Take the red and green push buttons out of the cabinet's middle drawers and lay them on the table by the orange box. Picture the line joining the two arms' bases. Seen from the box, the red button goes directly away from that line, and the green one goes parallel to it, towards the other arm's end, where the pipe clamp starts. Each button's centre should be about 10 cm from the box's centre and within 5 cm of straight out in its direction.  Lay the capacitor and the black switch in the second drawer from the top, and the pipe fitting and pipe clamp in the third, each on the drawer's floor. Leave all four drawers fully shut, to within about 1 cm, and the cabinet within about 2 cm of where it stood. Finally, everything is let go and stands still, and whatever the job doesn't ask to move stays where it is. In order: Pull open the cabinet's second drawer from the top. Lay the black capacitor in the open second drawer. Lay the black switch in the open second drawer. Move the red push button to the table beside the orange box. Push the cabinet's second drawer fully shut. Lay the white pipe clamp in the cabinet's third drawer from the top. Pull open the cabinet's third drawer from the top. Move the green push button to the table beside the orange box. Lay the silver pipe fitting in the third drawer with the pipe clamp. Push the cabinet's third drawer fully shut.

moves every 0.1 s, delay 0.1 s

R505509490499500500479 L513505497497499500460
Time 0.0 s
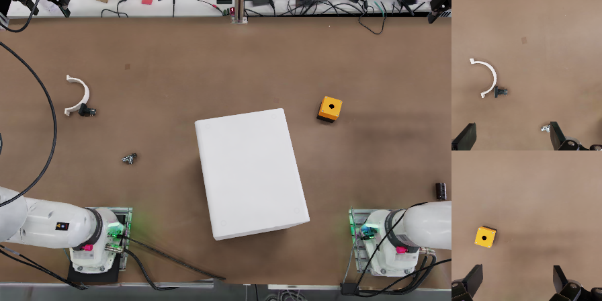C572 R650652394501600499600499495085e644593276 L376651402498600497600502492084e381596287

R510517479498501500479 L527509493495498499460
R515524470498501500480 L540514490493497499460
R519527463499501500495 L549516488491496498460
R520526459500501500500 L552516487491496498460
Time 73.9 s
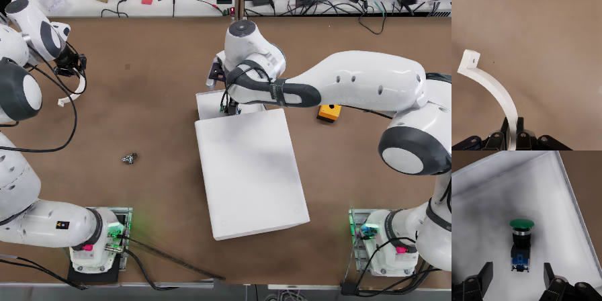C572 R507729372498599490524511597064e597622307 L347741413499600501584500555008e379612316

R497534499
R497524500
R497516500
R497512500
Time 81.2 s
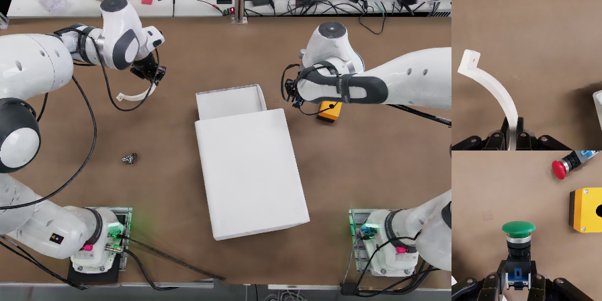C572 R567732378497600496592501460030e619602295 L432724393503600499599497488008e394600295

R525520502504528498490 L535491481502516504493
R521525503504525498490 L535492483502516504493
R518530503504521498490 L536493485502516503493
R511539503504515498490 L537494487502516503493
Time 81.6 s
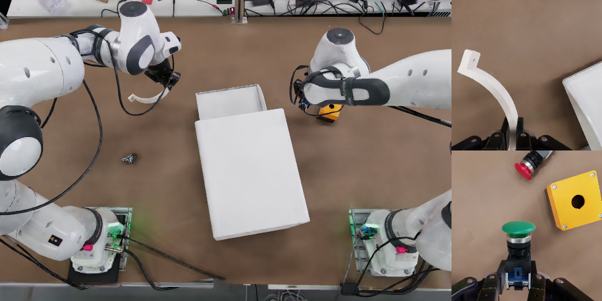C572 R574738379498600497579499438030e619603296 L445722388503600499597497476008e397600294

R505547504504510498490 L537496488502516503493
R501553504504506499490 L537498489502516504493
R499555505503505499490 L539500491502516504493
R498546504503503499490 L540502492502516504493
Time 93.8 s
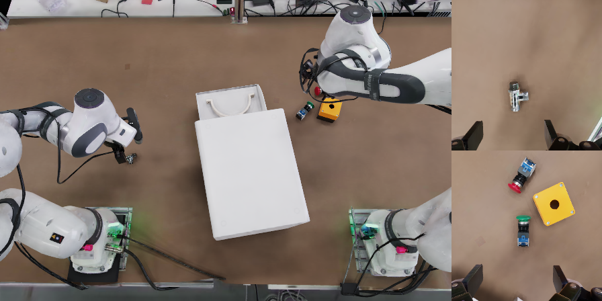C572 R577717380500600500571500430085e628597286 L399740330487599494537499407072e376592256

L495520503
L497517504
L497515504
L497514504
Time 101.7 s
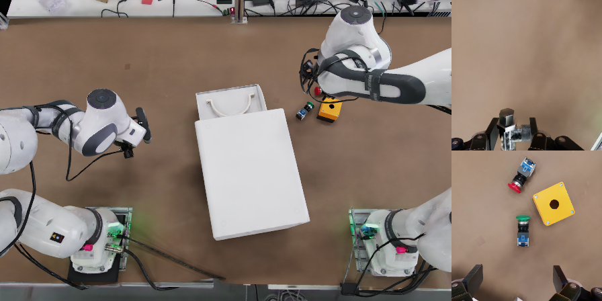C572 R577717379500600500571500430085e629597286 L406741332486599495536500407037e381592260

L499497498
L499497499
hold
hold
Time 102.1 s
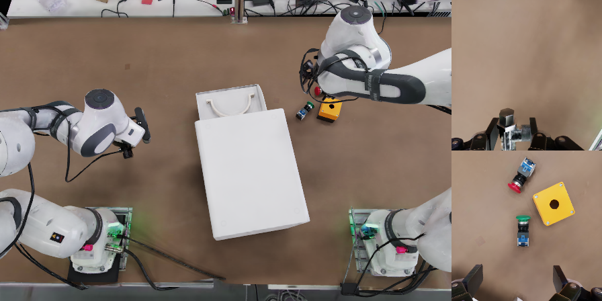C572 R577717379500600500571500430085e629597286 L406740332487599496537501407037e380592259

hold
hold
hold
L512496507500494500490
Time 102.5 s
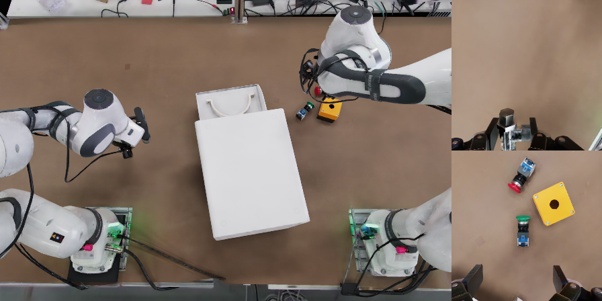C572 R577717379500600500571500430085e629597286 L405740331487599496537501407037e379592258

L524492513500488500490
L535487520500482500490
L542485526500479501490
L545486528499478502490
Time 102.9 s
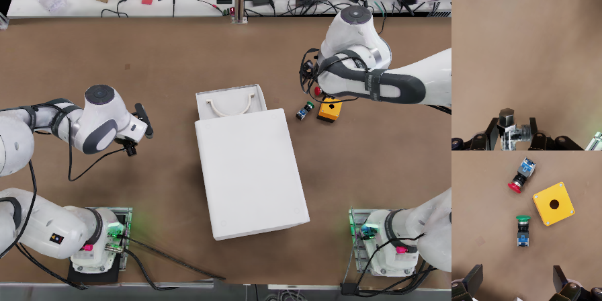C572 R577717379500600500571500430085e629597286 L411737333490599495546500411037e380592258

L546490529498478503490
L546494529498478503490
L546497530497478503490
L547499530497477502490
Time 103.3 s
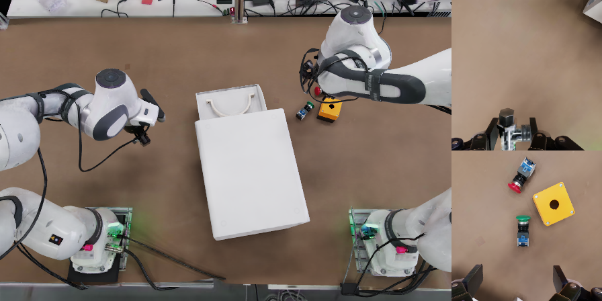C572 R577717380500600500571500430085e629597286 L422730339492599494563501422037e382592261

L547499530497477502490
L547499530497477502490
L547499530497477502490
L547499530497477502490
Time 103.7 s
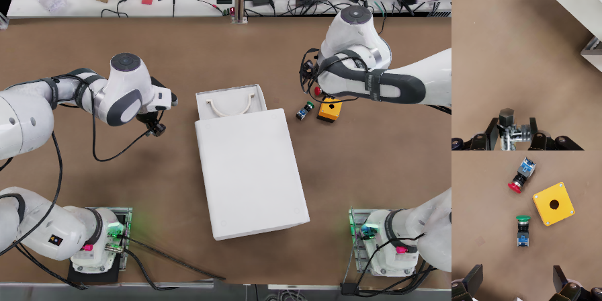C572 R577717380500600500571500430085e629597286 L434725346494599492578500437037e386592267

L548499531497477502490
L548500531497477502490
L548501531497476502490
L548504532497476502490
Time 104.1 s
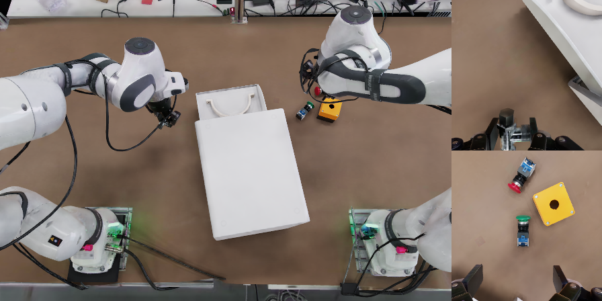C572 R577717380500600500571500430085e629597286 L446720352496599490589499455037e390593274

L549506532497476502490
L549510533497476502490
L550513533497477502490
L550516533497477502490
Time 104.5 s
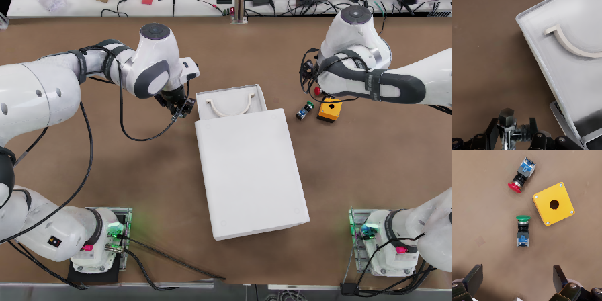C572 R577717380500600500571500430085e629597286 L458716359498599490597499475037e394595280

L550518534497476502490
L550519534497476501490
L550519534497476501490
L550521534496476501490
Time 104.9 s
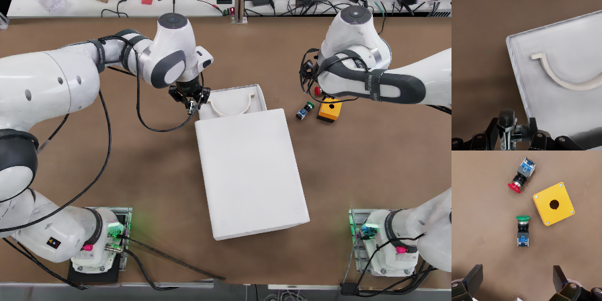C572 R577717380500600500571500430085e629597286 L470716365501599489600499496037e400599288

L549522534496476502490
L548526534497476502490
L547531535497476502490
L544537534497475502490
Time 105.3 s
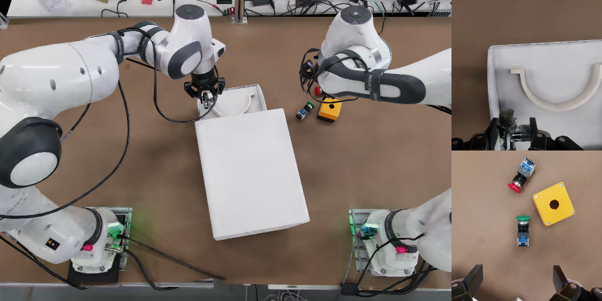C572 R577717380500600500571500430085e629597286 L483716372504599489599498517037e406604296

L541542534497475502490
L538547533497476502490
L535549531498478502490
L527545528498482501490
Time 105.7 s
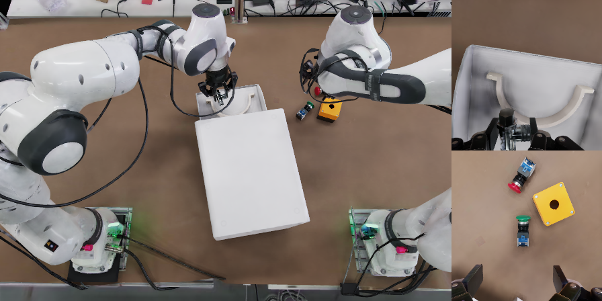C572 R577717380500600500571500430085e629597286 L494721377506599488593499537037e413611302

L520545524499487501490
L514544521500490501490
L510542519500491501490
L508540517500492501490
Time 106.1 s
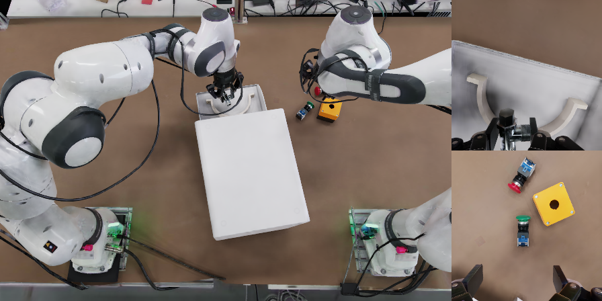C572 R577717380500600500571500430085e629597286 L499728380506599488589500545037e417616307

L507538516500493500490
L506537515500494500490
L505536515500494501490
L504536514500494501490
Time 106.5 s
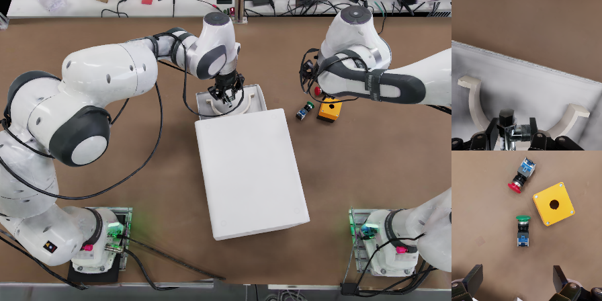C572 R577717380500600500571500430085e629597286 L500732380507599488589500546037e419618308

L504535514500495501490
L504534514501495501490
L504531514501495501490
L504529514501495501490
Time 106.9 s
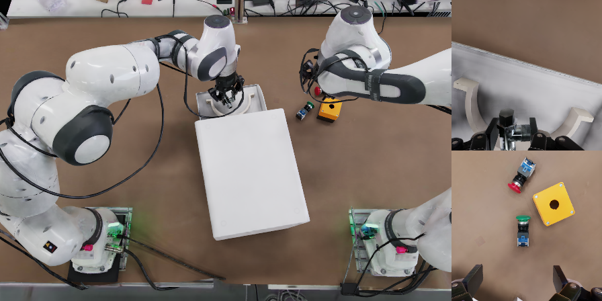C572 R577717380500600500571500430085e629597286 L500734381507599487588500547037e419619309

L503527514500495501490
L503526514500495501490
L503526514500495501490
L503527513500495501490
L502527513500495501490
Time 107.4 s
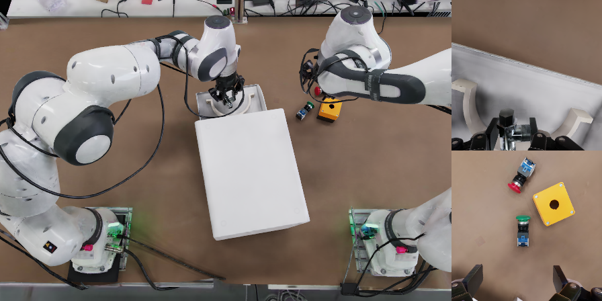C572 R577717380500600500571500430085e629597286 L500734381507599488588500547037e420619309

L502527511500496501490
L501525509500496501490
L501523508500496501490
L501522507500496501490
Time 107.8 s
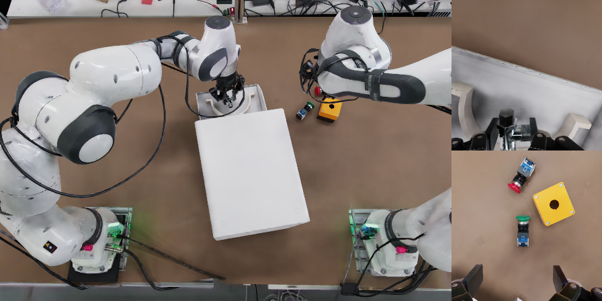C572 R577717380500600500571500430085e629597286 L501736382507599488588499548037e420620310

L501522507500497501490
L500522507500497501490
L500522506500497501490
L500522506500497501490
L500522506500497501490
L500522506499497501490
L500522506499497501490
L500520506
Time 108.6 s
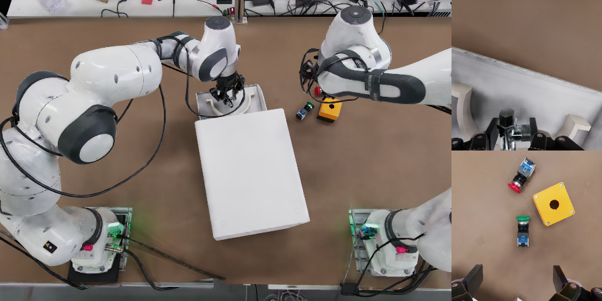C572 R577717380500600500571500430085e629597286 L501737383507599488587499549037e420621310

L500517506
L500514506
L500512505
L500509504
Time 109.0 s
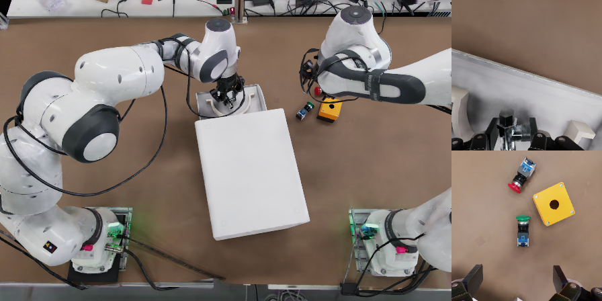C572 R577717380500600500571500430085e629597286 L501739383507599488587500549037e421622311

L500507504
L500506503
L499505503
L499504502
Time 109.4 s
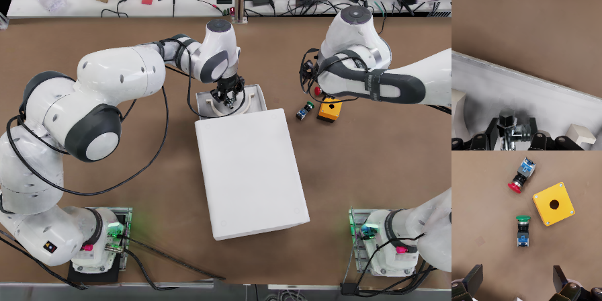C572 R577717380500600500571500430085e629597286 L501740384507599488586500550037e421623312

L499503502
L499502501
L499502501
L499502501
L498502501
L498502501
L498502501
L499502501
L499502501
L499502501
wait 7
L500497499
L500495499
L500495499501500500521
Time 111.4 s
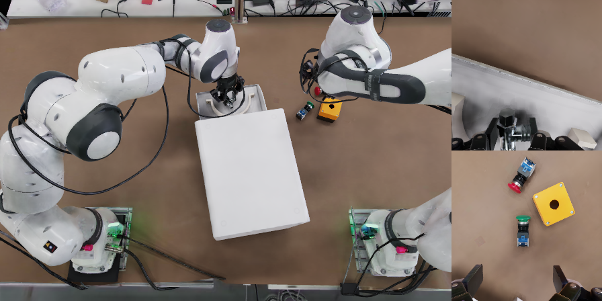C572 R577717380500600500571500430085e629597286 L501741384507599488586500551037e421624312

L499496499500500501521
L499496498500500501521
L498497498500500501513
L497498497
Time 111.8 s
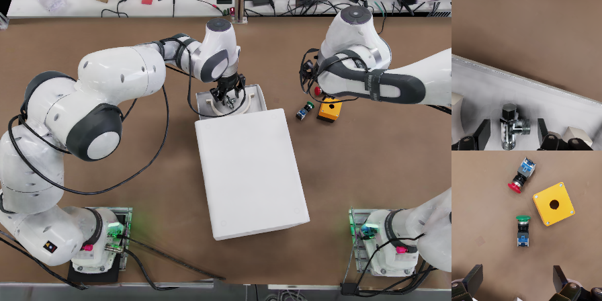C572 R577717380500600500571500430085e629597286 L502740385508599488586499551057e421624312

L497498497
L497498497
L497498497
L497498497
L497499497
L497499497
L496484497
L496470498
L495467504496497497460
L492467509493494494460
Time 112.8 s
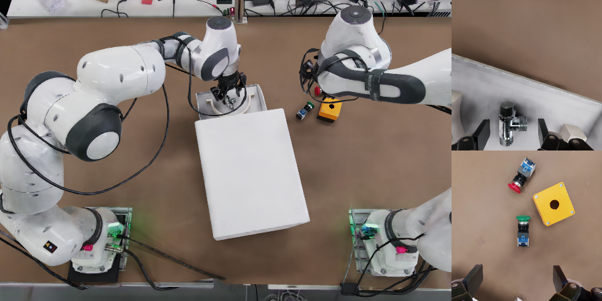C572 R577717380500600500571500430085e629597286 L502738385508599489586499551057e421624312

L490477517489490489460
L490488521486487485461
L492495524484486482477
L496500526483486481487
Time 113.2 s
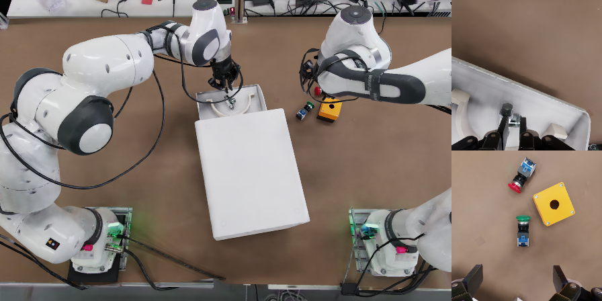C572 R577717380500600500571500430085e629597286 L499730392519597483579496562007e416623315

L500503528483487480500
L504503529484487480500
L507504528484487479500
L508505526485487479500
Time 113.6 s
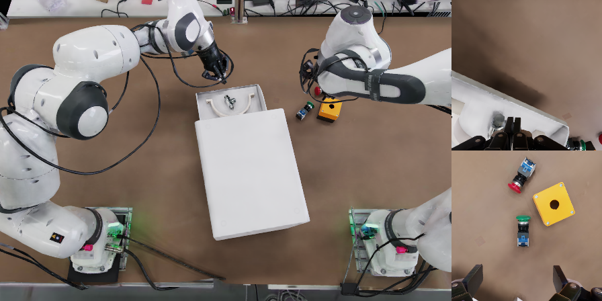C572 R577717380500600500571500430085e629597286 L496731401538588473566494575001e410628323

L508508522485487479500
L508511519485487479500
L508517513485486478500
L509522509486486478500
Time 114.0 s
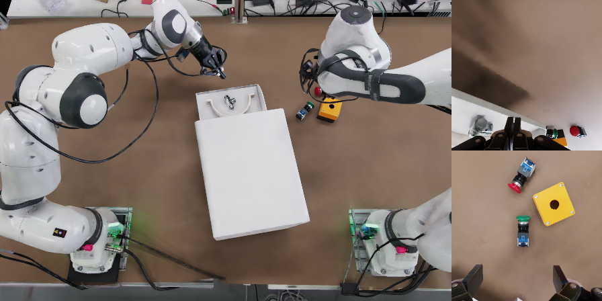C572 R577717380500600500571500430085e629597286 L495734408558576469551496586001e405636330

L509525502487487479500
L510526499488488481500
L511518485492497486500
L513510471496506490500
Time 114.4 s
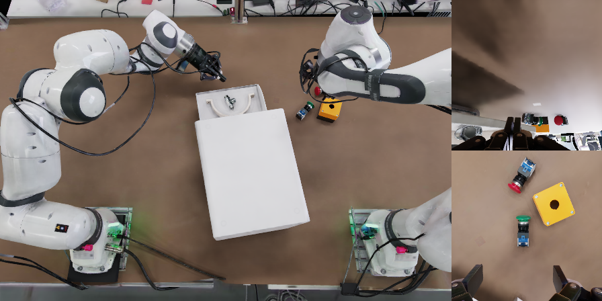C572 R577717380500600500571500430085e629597286 L496742409574559467540501592001e400643335

L515500458499514494500
L515493451500518495500
L511494447501521498500
L508497444502523499500
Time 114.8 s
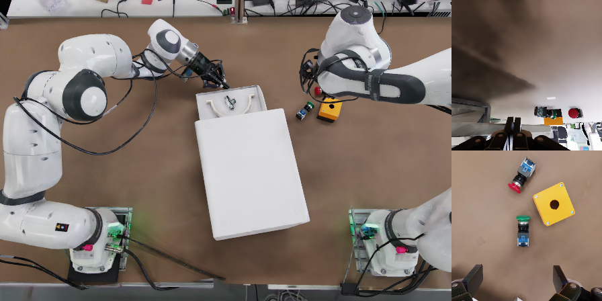C572 R577717380500600500571500430085e629597286 L500743399573553457549502587001e400647337

L507498442502524500500
L506498442502524500500
L505498443502524500500
L504497443502524500500
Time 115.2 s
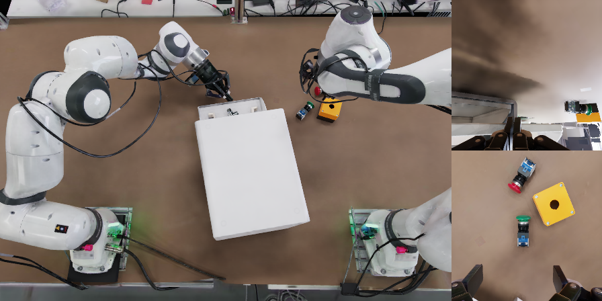C572 R577717380500600500571500430085e629597286 L503743384563553443566502575001e403646336

L504497443502524499500
L503497443502525499500
L503497443502525499500
L503497444502525500500
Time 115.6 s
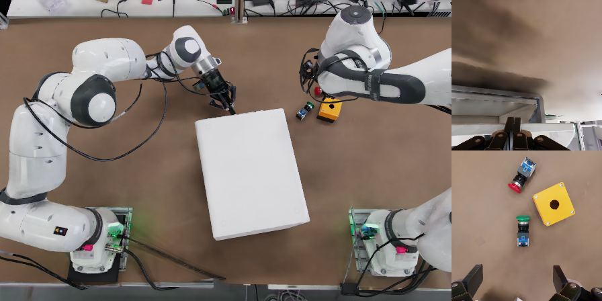C572 R577717380500600500571500430085e629597286 L505743369550553431580501559001e407646334

L503497444501524499500
L503498445501524499500
L502498452501518499500
L501498460501512499500
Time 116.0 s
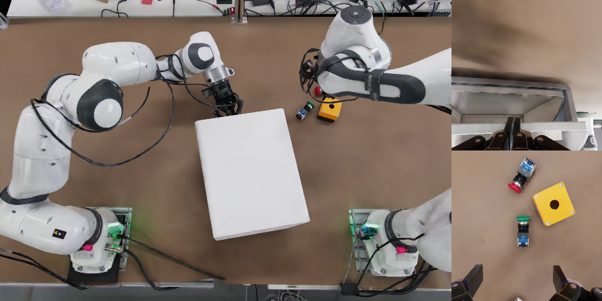C572 R577717380500600500571500430085e629597286 L508742355535553423591502542001e412646332

L498499468501508499500
L494499471501506499500
L492499474501505499500
L492498477502504499500
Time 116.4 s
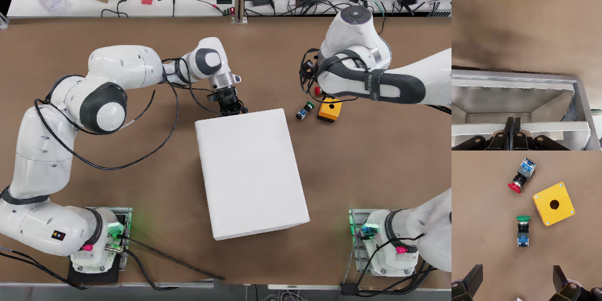C572 R577717380500600500571500430085e629597286 L510742348530552420593502536001e414646331

L493498479502503499500
L493498481502503499500
L493498483502503499500
L494498485502502499500e501482491
